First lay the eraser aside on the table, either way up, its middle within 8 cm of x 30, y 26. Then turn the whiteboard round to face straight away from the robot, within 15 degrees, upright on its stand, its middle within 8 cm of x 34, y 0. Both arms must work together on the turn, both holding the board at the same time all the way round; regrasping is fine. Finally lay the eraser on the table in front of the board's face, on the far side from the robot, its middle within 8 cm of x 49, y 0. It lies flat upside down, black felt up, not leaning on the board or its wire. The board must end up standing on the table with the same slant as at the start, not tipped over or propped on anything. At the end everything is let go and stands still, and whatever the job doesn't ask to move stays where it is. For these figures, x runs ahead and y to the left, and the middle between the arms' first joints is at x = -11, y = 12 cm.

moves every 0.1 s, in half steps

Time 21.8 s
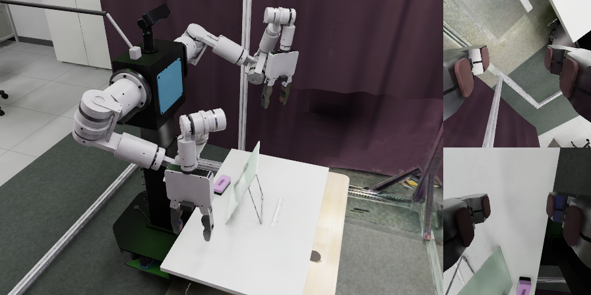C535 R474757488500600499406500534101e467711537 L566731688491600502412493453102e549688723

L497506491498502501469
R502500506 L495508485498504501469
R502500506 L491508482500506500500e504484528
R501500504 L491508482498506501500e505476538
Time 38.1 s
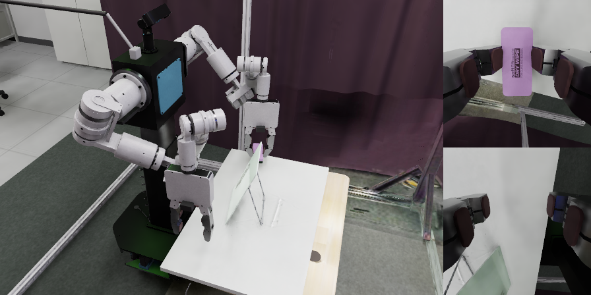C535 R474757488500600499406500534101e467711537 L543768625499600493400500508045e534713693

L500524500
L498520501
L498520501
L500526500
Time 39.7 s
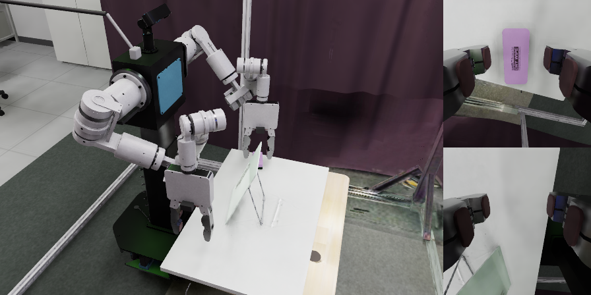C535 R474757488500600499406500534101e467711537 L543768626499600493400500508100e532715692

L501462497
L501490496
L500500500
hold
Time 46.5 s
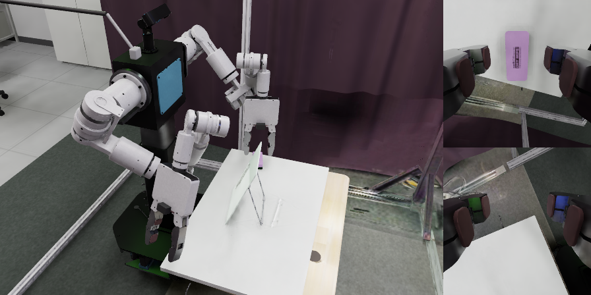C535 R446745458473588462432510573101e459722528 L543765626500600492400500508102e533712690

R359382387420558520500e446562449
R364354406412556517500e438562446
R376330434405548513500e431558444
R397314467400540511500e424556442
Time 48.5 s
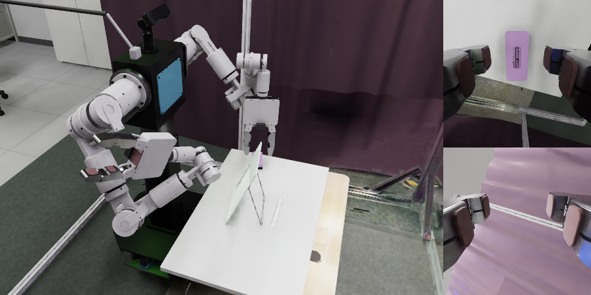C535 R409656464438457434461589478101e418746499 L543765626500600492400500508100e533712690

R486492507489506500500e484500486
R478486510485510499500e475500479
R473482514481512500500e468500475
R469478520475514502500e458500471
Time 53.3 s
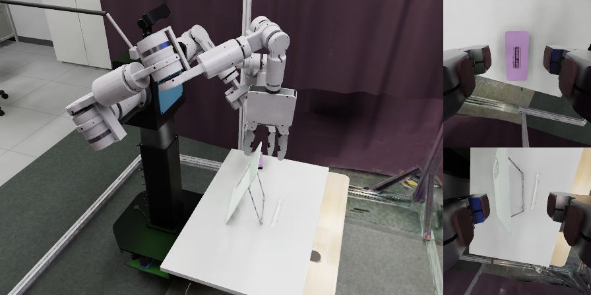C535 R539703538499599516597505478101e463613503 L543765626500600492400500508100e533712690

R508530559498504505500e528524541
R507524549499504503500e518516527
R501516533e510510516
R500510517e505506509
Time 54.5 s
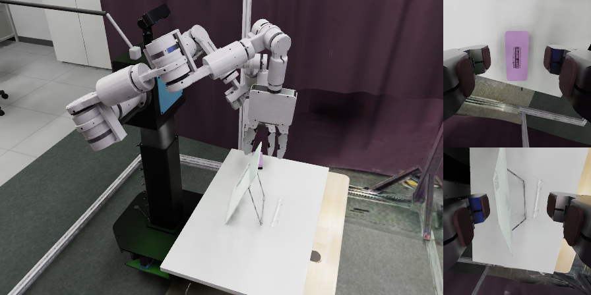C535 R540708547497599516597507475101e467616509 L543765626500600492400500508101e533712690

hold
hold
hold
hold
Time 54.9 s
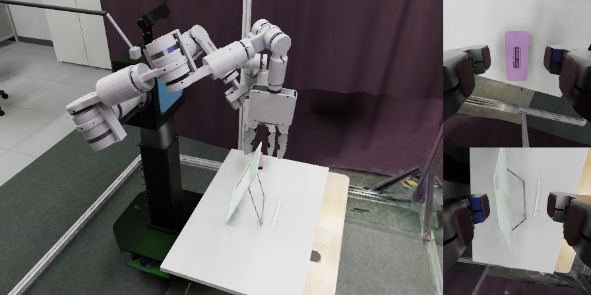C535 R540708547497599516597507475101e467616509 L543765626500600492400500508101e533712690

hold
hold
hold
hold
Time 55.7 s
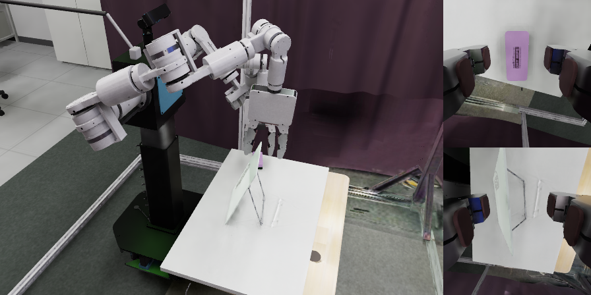C535 R540708547497599516597507475101e467616509 L543765626500600492400500508101e533712690

hold
hold
hold
hold
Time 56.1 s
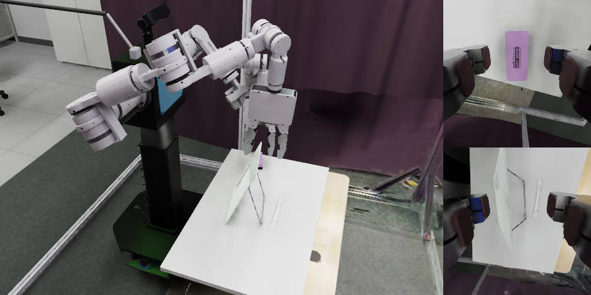C535 R540708547497599516597507475101e467616509 L543765626500600492400500508102e533712690

hold
hold
hold
hold
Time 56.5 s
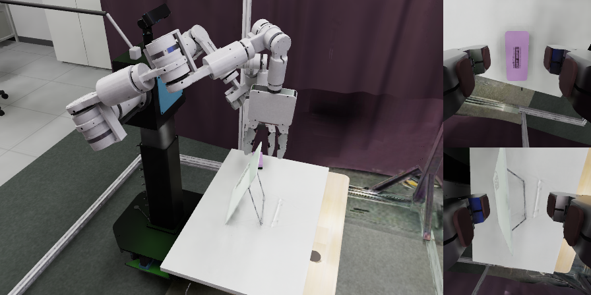C535 R540708547497599516597507475101e467616509 L543765626500600492400500508101e533712690

hold
hold
L504480475495502504500e507482491
L512428415481504511500e526442478
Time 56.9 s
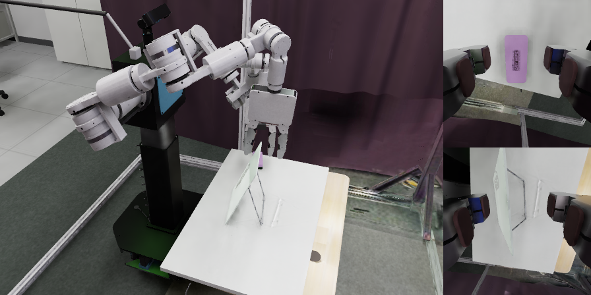C535 R540708547497599516597507475101e467616509 L543761621496599489400497509100e535708688

L515362352464508517500e541402466
L506306321450510520500e540378462
L491294340452512520500e529386468
L492346395466508512500e518418479
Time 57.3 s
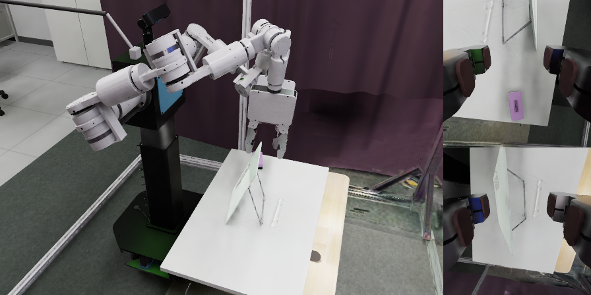C535 R540708547497599516597507475101e467616509 L543724587481589459403488519100e542688682

L498434458487502505500e506468494
L500488494
hold
hold
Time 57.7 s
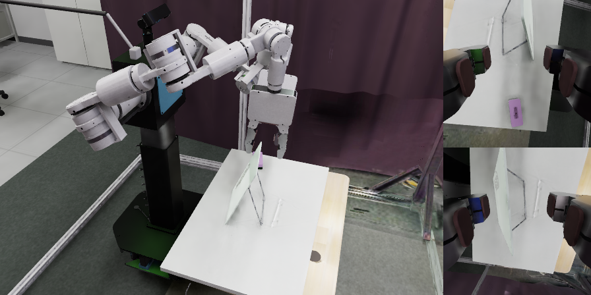C535 R540708547497599516597507475101e467616509 L543719584479587456403487520100e542684681

hold
hold
hold
hold
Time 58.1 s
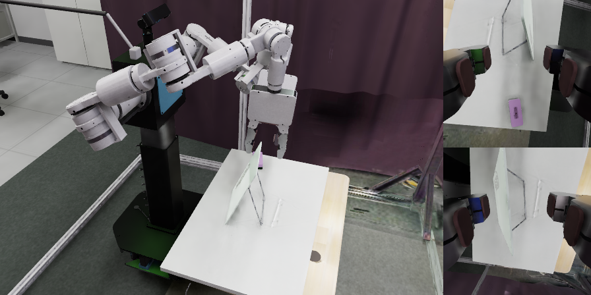C535 R540708547497599516597507475101e467616509 L543719584479587456403487520100e542684681

hold
hold
hold
L496490484498498505500e506488504
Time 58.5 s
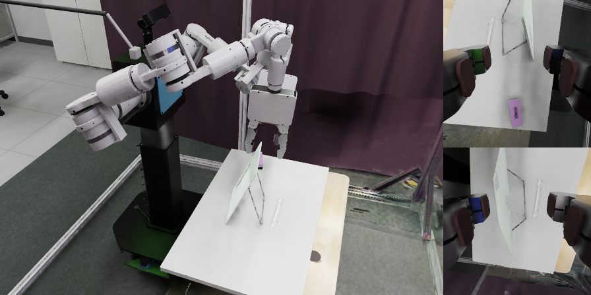C535 R540708547497599516597507475101e467616509 L542719583479587456403486520100e543683681

L494464449493492517500e514454510
L501442425492484524500e519428512
L509450443494486519500e515438512
L509478478496494508500e506472506
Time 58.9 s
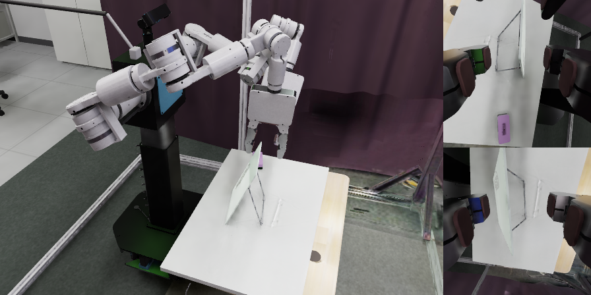C535 R540708547497599516597507475101e467616509 L542710572471581449404474513100e545673683

L505496496
hold
hold
hold
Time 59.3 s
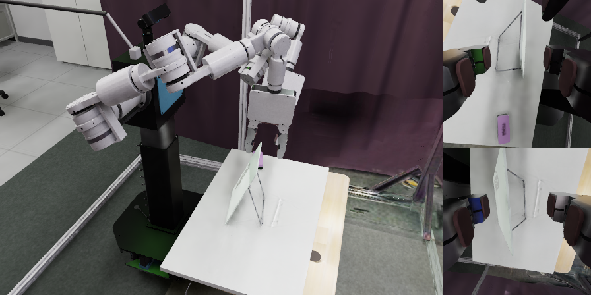C535 R540708547497599516597507475101e467616509 L542709571471581449404473513100e546672683

hold
hold
hold
hold
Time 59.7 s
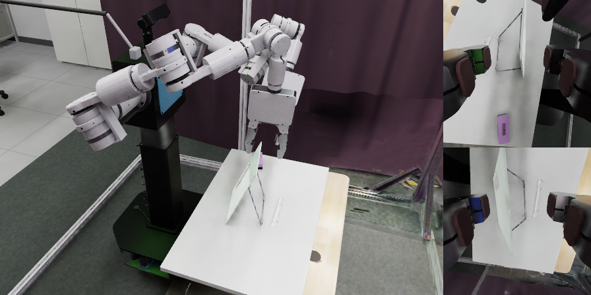C535 R540708547497599516597507475101e467616509 L542709571471581449404473513100e546672683

hold
hold
hold
hold
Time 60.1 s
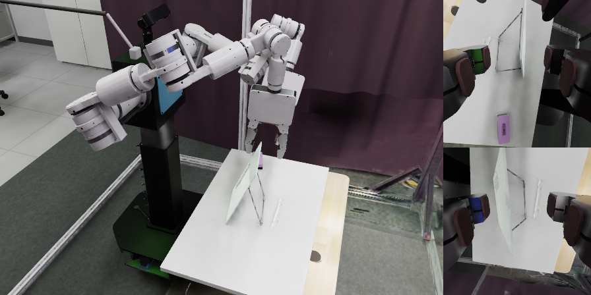C535 R540708547497599516597507475101e467616509 L542709571471581449404473513101e546672683

hold
hold
hold
hold
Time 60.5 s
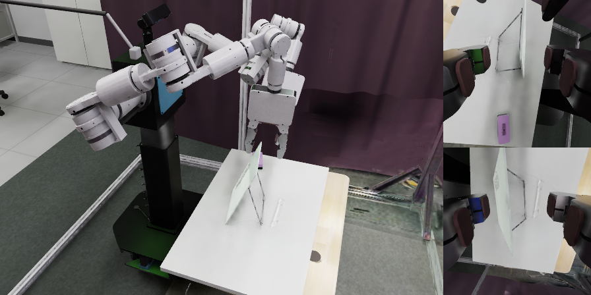C535 R540708547497599516597507475101e467616509 L542709571471581449404473513102e546672683

hold
hold
hold
hold
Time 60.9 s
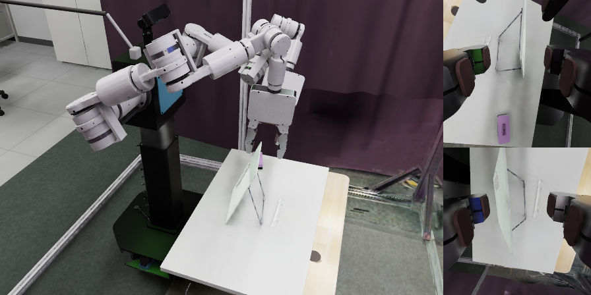C535 R540708547497599516597507475101e467616509 L542709571471581449404473513101e546672683

hold
hold
hold
hold
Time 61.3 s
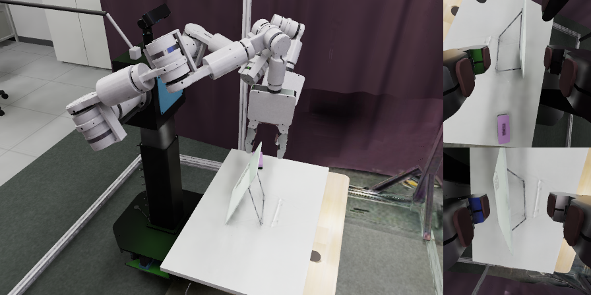C535 R540708547497599516597507475101e467616509 L542709571471581449404473513102e546672683

hold
hold
hold
hold
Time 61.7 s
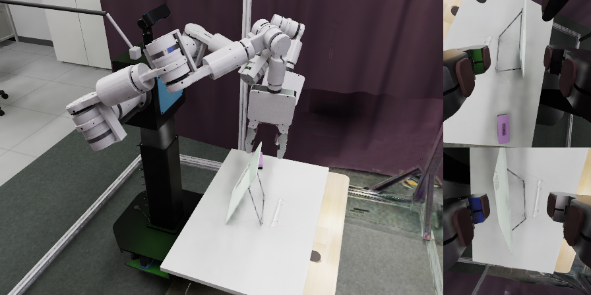C535 R540708547497599516597507475101e467616509 L542709571471581449404473513101e546672683

hold
hold
hold
hold
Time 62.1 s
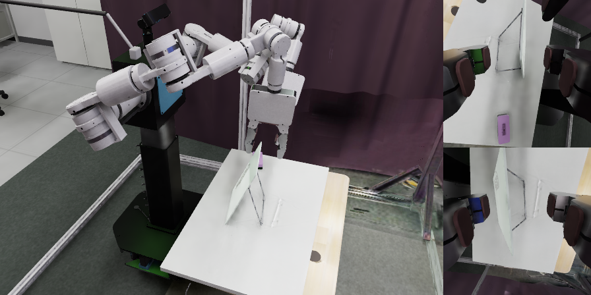C535 R540708547497599516597507475101e467616509 L542709571471581449404473513100e546672683

hold
hold
hold
hold
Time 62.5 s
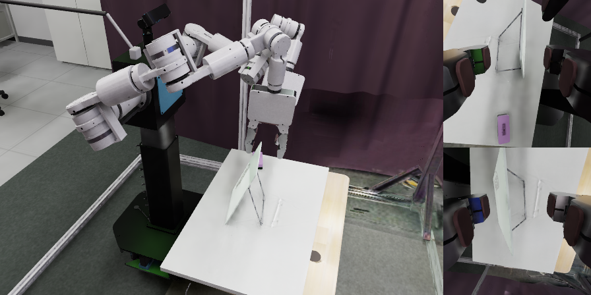C535 R540708547497599516597507475101e467616509 L542709571471581449404473513100e546672683

hold
hold
hold
hold
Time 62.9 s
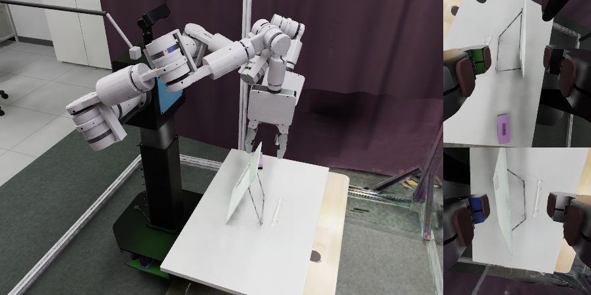C535 R540708547497599516597507475101e467616509 L542709571471581449404473513100e546672683

hold
hold
hold
hold
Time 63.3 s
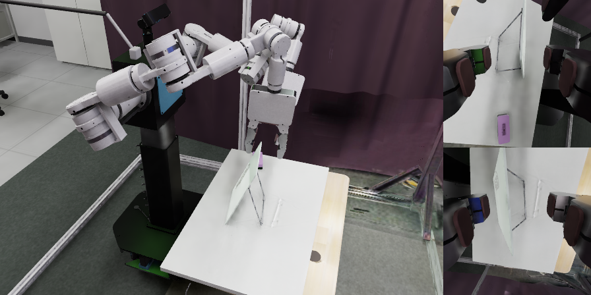C535 R540708547497599516597507475101e467616509 L542709571471581449404473513100e546672683

R496512501501502502460 L495510498500500500460
R492522501500502500460 L490522495500500500460
R490524502 L489524493
R489524498 L489524493
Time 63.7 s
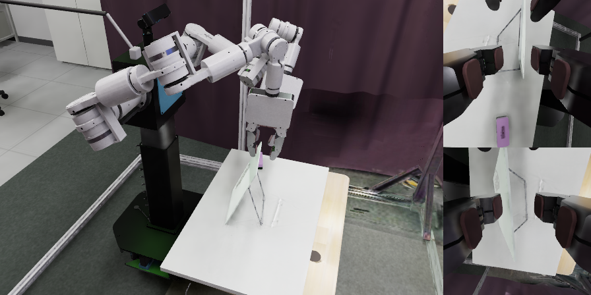C535 R539711548497599516597507475063e466616505 L541713570471581449404473513058e545675683

R489526500 L489524493
R491524499 L489524493
R491524499 L489524493e490526491
R489524500 L489524493e490526491
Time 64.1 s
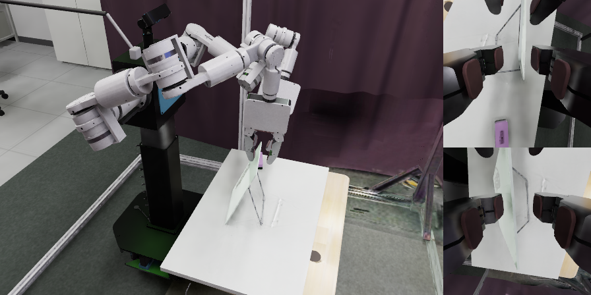C535 R536717548498599516597506475060e465617500 L538718569471581449404474513057e544680682

R489522500 L487522492
R489524500 L489522493
R490526502 L489524493
R489524500 L489524493
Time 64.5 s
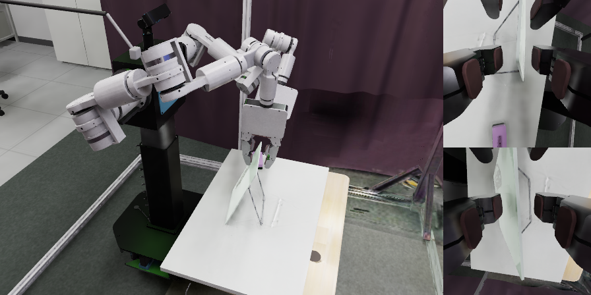C535 R534723548498599516597506475062e464618496 L536723567471581449404473513059e543685682

R489524500 L489524493
R489524500 L489524493
R490524502 L489524493
R496510499 L495510498
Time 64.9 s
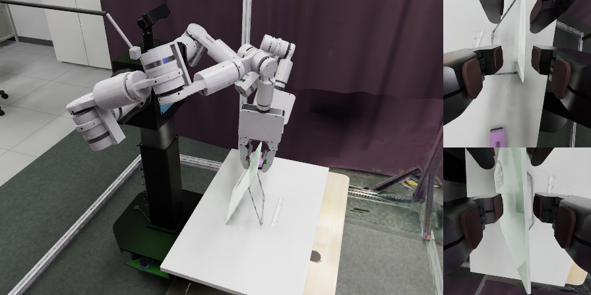C535 R532727549497599516597507475061e463619494 L534728566471581449404473513060e542688682

R501498497 L500498500
R502496499500500500460 L500496500500500500460
R500498500500500500460 L500498500500500500460e505494509
R501500502500500500490 L500500500500500500491e505494509
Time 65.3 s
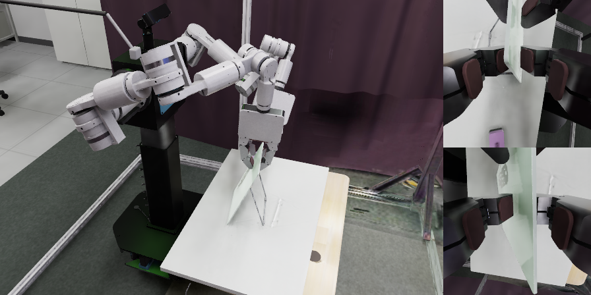C535 R532727548497599516597507475019e463619494 L533728566470581449405473513017e542688682

R500500500500500500494
hold
R500500500500500500505
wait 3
R490496502497498499500 L488496502502502495500
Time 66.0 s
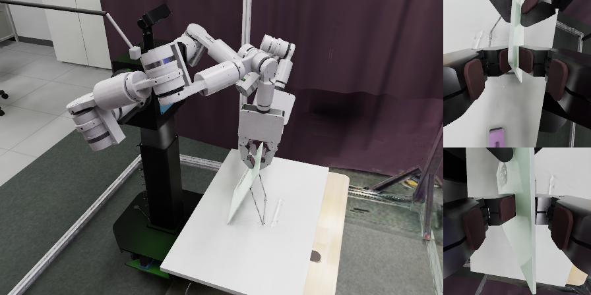C535 R532727549497599515597507475014e463619493 L534728566471581449404474512013e542687682

R478492504494498496500 L479492506505504490500
R474490503494498494500 L474490505505506490500
R483494500 L484494502502504495500
R485494499497498497500 L485494501502502495500
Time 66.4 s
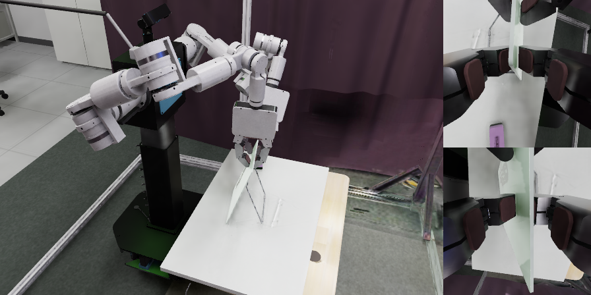C535 R527726549500599512597503476014e459614492 L529726567474584453403479514013e542685680

R480494503496498495500 L480494503504504492500
R479492501494496496500 L478494504504504492500
R479494501494496496500 L480494503504502492500
R484496502496498495500 L482494502504504492500
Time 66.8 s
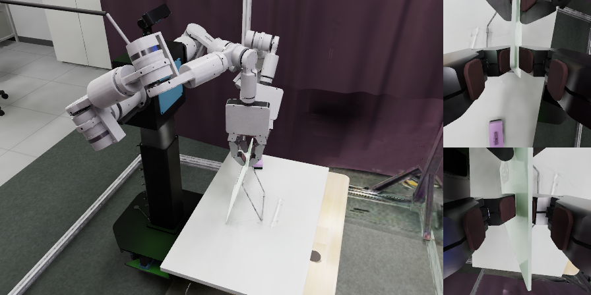C535 R523725550503600509597499478014e456611490 L526725568478587455403483515014e542683678

R485496501 L484496502502504495500
R485496501497500497500e481468513 L485496501502502495500
R487496500495500498500e479464518 L488496502502502495500
R489496498495498498500 L490496502502502495500
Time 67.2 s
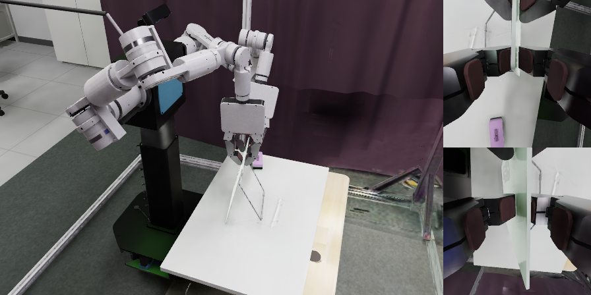C535 R520724550505600506597496478014e452605492 L522724568481589458402487517013e541680676

R490498502 L490496502
R492496501497500497500 L490498502501502497500
R484486502494500496500e472462516 L482488504504504492500
R473476501494498494500e458448524 L474474505507504489500
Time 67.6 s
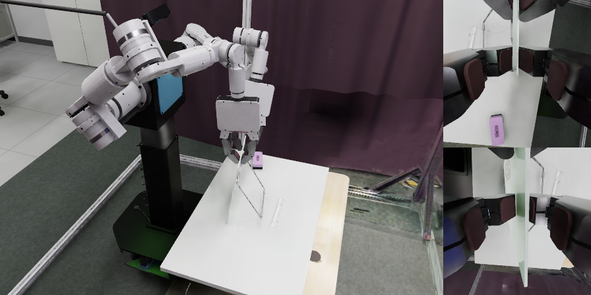C535 R517722551507600504597493479014e449601494 L519722569484590460402491519013e540678674

R484482497496498495500 L484482502504502494500
R497494497 L495494498
hold
hold
